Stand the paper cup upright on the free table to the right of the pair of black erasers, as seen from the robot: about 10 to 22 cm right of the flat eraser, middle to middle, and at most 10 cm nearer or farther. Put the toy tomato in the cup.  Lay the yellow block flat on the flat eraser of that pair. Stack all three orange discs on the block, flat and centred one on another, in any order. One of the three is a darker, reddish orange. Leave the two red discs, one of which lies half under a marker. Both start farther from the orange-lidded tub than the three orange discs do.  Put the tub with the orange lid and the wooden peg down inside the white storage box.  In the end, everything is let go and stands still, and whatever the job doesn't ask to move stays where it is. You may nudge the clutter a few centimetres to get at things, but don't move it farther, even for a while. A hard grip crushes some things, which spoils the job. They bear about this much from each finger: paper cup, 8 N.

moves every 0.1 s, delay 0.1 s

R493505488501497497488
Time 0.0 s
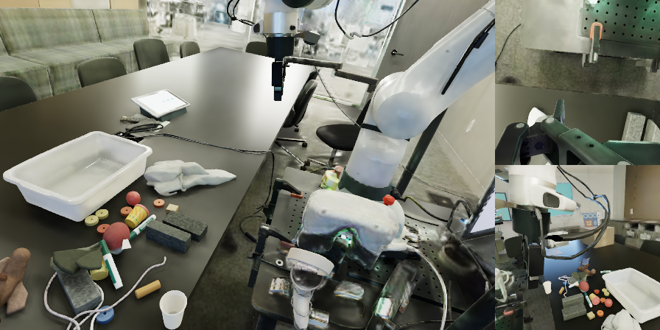C531 R532566445516598487481490402084e616462391

R487509475501495494488
R482512468502494492490
R479517463501495493500
R478520461501497494500
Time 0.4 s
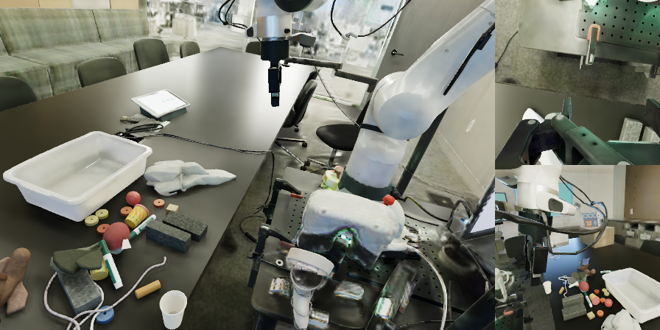C531 R529568440521597489486492401072e613461392

R477523461500498495500
R481519471
R480520471500500498500
R479521469500500498500
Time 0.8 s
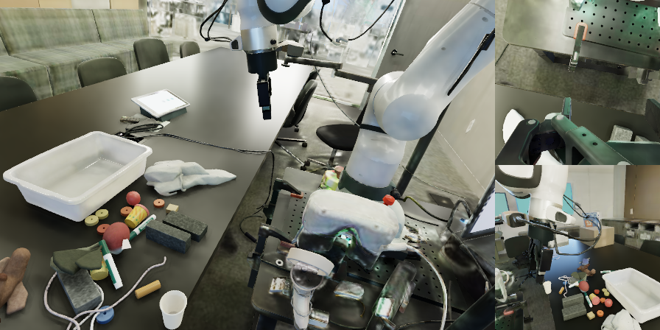C531 R524574429528596491490494401072e606459394

R477523464501499498500
R481519470
R481521469501499497500
R479522468501499497500
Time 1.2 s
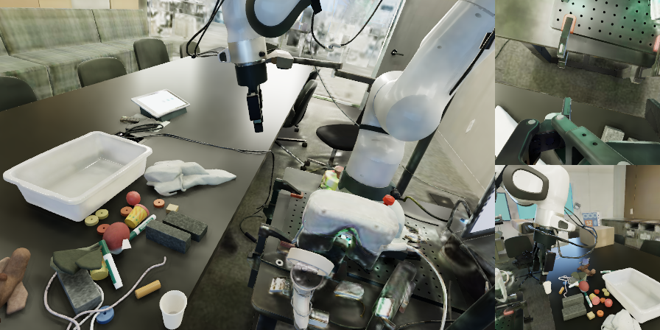C531 R519580420530595493493495400072e599458395

R476524465500499496500
R478518471500499497500
R476519470500499497500
R475520469501499496500
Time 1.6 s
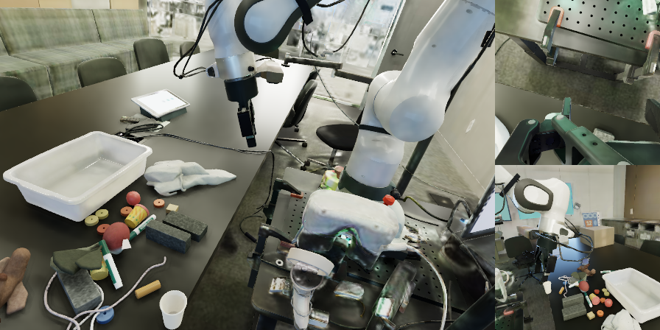C531 R515586412534594495496496400072e591458396

R473522464501499496500
R477518470501499497500
R476520468500499496500
R475521467500499496500
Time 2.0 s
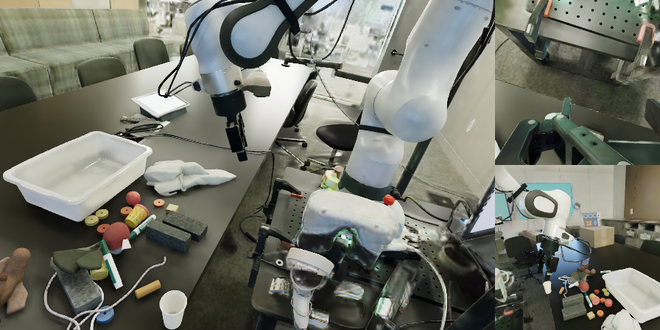C531 R511592403538593497499497400072e581458396

R472523463500499496500
R476519469500499497500
R476521468500499496500
R475522466500499496500
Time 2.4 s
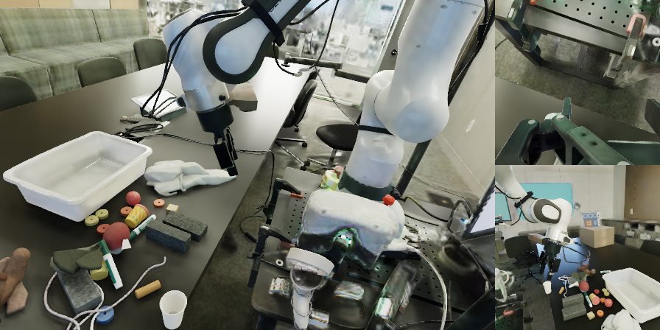C531 R506598395541591499503498400072e570460396

R473524462501499495500
R477520468501500496500
R477521467501500496500
R477522466501499496500
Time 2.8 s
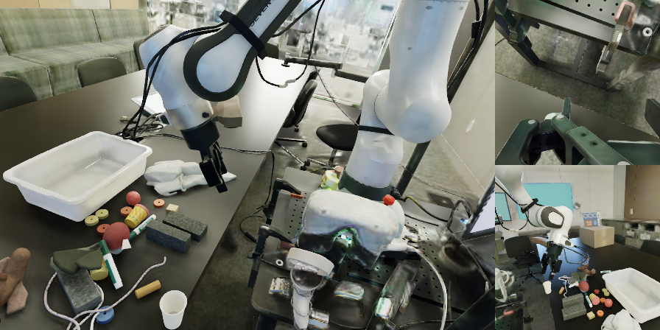C531 R500604386545589501506499400072e559464394

R475524463501498495500
R479519470501499496500
R479520469501499495500
R478520469502498494500
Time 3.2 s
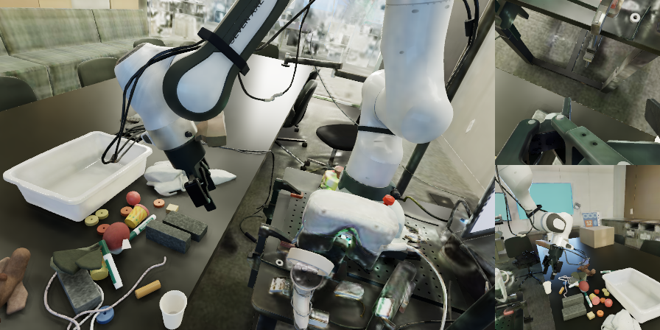C531 R495610376547588503509498400072e548469392

R477521466502498493500
R481517472503498494500
R480519472503498494500
R479520471503497494500
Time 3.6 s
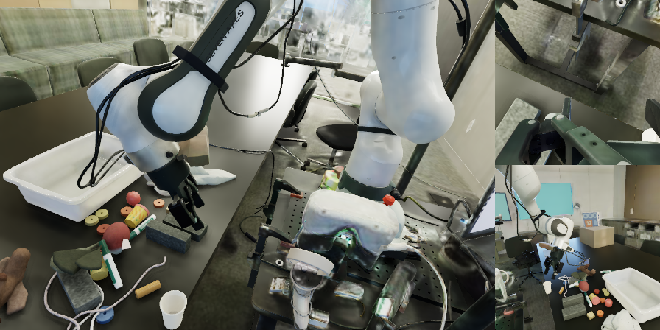C531 R490616367551586503511497401072e539476389

R477521469504496494500
R480517476504497495500
R480519474504497495500
R479520473504497495500
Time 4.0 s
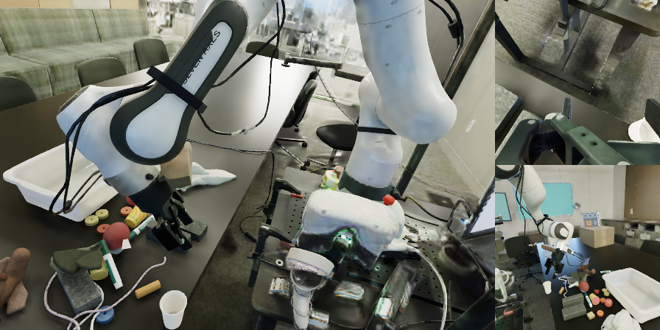C531 R486622358554584505514497401072e531484385

R476522469504497495500
R480518476504498496500
R480521475504497495500
R479522473504497495500
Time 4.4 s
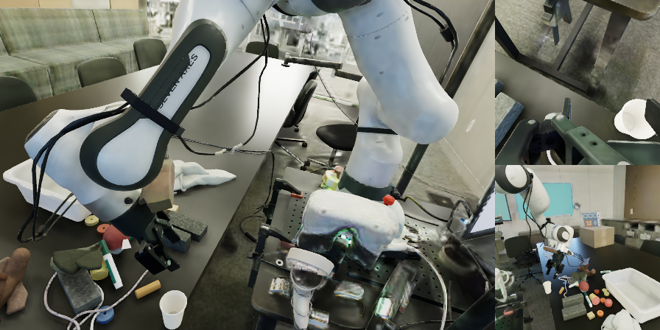C531 R481628349557582507517497401072e524494381

R478523471504497495500
R480520475504497496500
R484521480505497496500
R488519485505497495500
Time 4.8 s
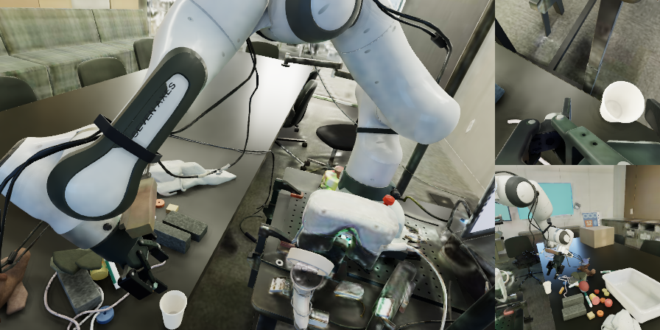C531 R477634341560580509520497402072e519505376

R490517488505497495500
R490515490504497496500
R491512492504497497500
R492509493504497497500
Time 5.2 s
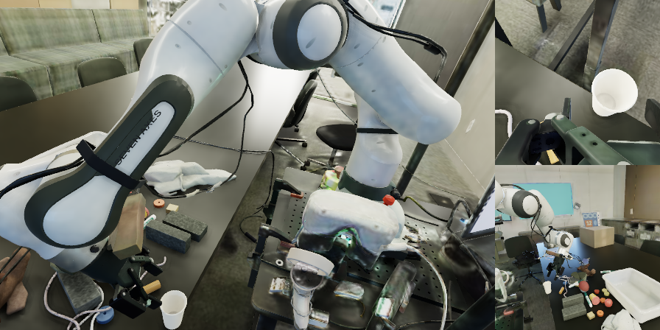C531 R475640336562577512522497403072e516514373

R493507495504497497500
R494506495504498498500
R494507495503498498500
R495506496503498498500
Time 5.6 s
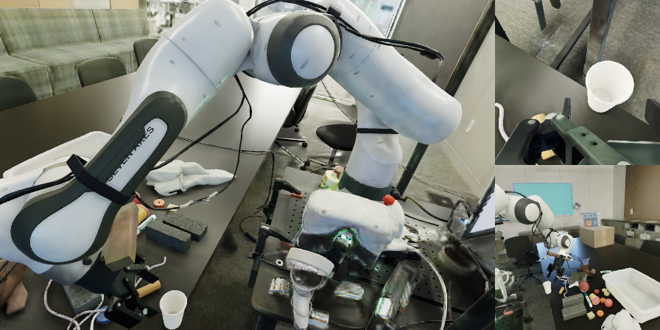C531 R474642334564576514524498403072e515520371

R495504499503498498500
R496502500503498499500
R496500502503498499500
R497498502503498499500
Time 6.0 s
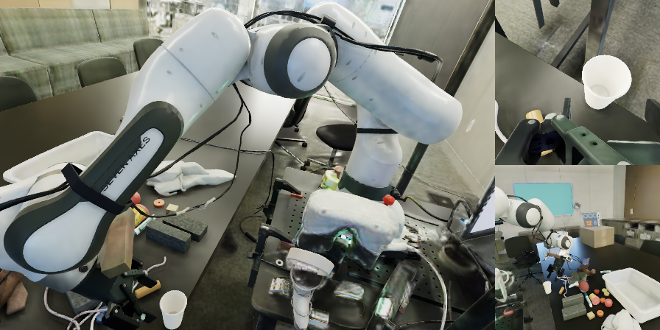C531 R474644333565575514525498403072e514524369

R497497502503498499500
R498498502503498500500
R498499501
hold
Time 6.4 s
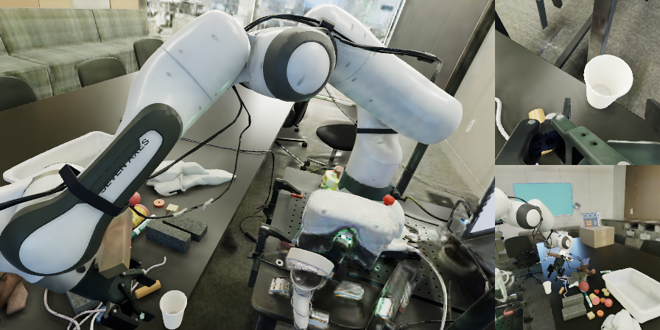C531 R473644333565574516526499403072e514525369

hold
hold
hold
hold
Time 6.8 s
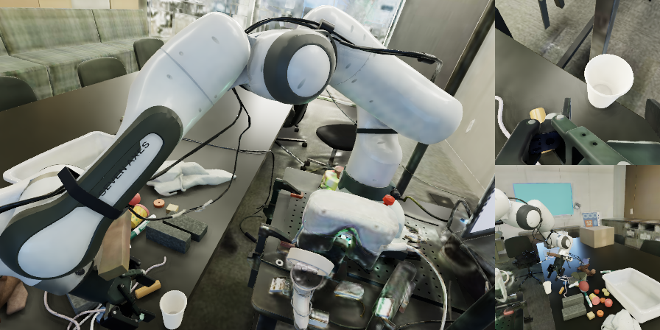C531 R473644333565574518527500404072e514526368

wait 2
R506511500
R511521499
R514528498
R512526497
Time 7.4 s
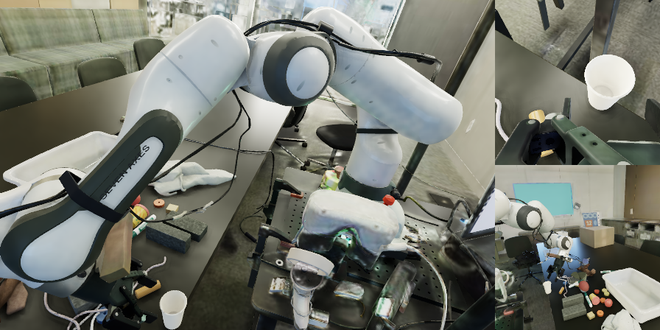C531 R475646333565573518526500404072e514527368

R512523498
R511518500
R510515502
R510512502
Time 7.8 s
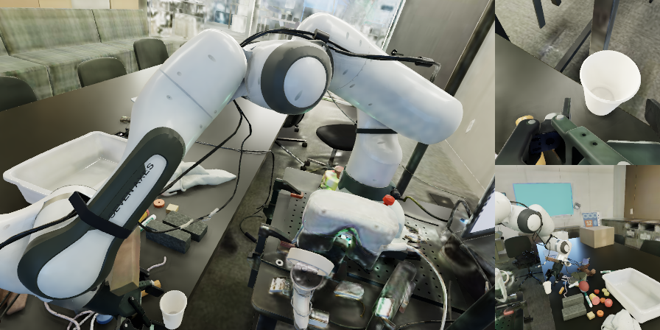C531 R478652333566573518526500404072e514530368

R509511503
R508510503
R507507503
R507506504
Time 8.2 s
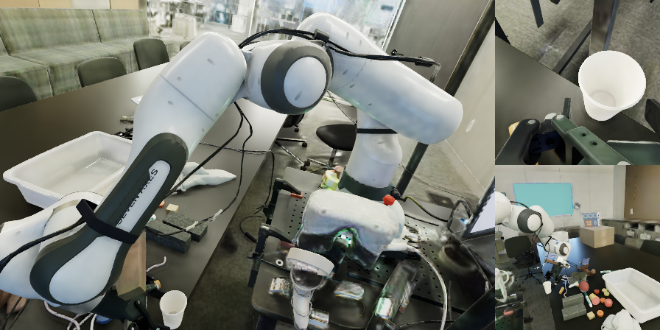C531 R481655333566573518527500404072e514530368

R507506504
R506504504
R504502504
R503500504
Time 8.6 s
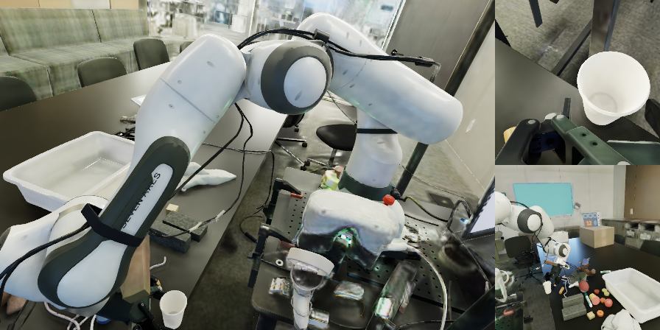C531 R482657333566573518527500404072e514530368

R502499503
R501499503
R501499503
R503498504
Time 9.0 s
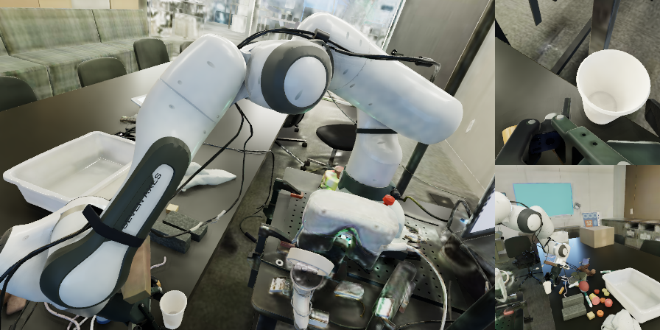C531 R482657333565574518526500404072e514529368

R505498505
R506499504
R505500503
R503501501
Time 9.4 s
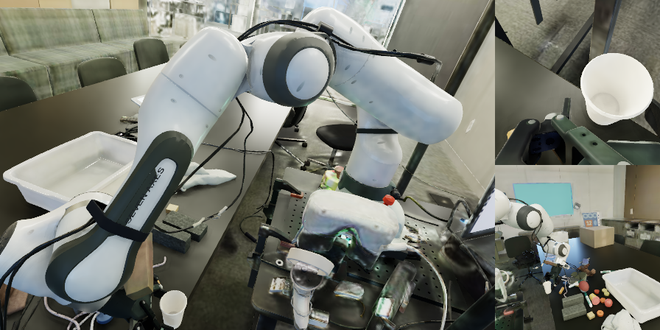C531 R482657334564575518526500404072e514527368

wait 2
R499501498
R499501498
R499501498
R499501498
R499501498
R499501498
R499501498
R499501498
R499501498500501500480
